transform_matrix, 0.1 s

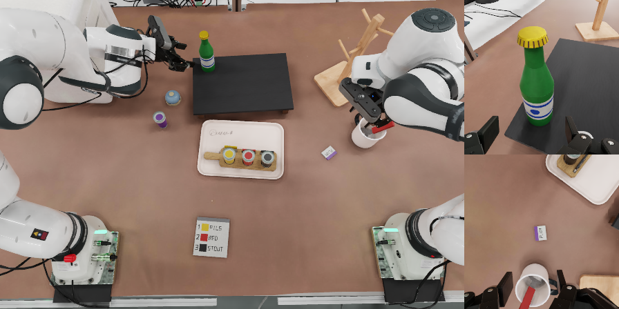R 307 -335 262, 0 0 -100, 83 56 0, 58. L 616 187 155, 31 -72 -62, -92 -39 0, 80. Camera -96 26 1037, 35 1 -94, -1 -100 -2
right matrix: -0.560 0.828 0.005 0.307 0.828 0.560 0.000 -0.335 -0.002 0.004 -1.000 0.262; gripper: 0.058
left matrix: 0.239 -0.919 0.312 0.616 -0.569 -0.393 -0.723 0.187 0.787 -0.005 -0.617 0.155; gripper: 0.080

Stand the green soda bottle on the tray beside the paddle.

right matrix: -0.560 0.829 0.005 0.307 0.829 0.560 0.000 -0.336 -0.002 0.004 -1.000 0.262
left matrix: 0.240 -0.921 0.308 0.614 -0.571 -0.391 -0.722 0.186 0.785 -0.003 -0.620 0.153
